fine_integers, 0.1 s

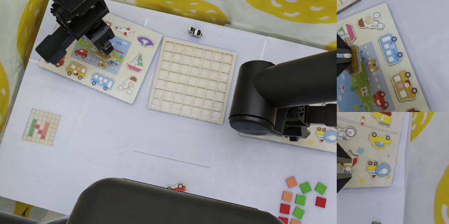R 314 -298 78, 8 -62 -78, -99 -13 0, 16. L 382 253 86, -8 -12 -99, 48 87 -14, 7. Camera 149 20 821, 15 4 -99, 26 -97 0
31409,-29794,7827,19588,-17176,6893,1584,38160,25258,8641,-7740,-29902,2072,677

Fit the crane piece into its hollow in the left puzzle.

31391,-29772,7806,19584,-17175,6878,1715,42459,30580,8114,-6225,-30525,2086,0
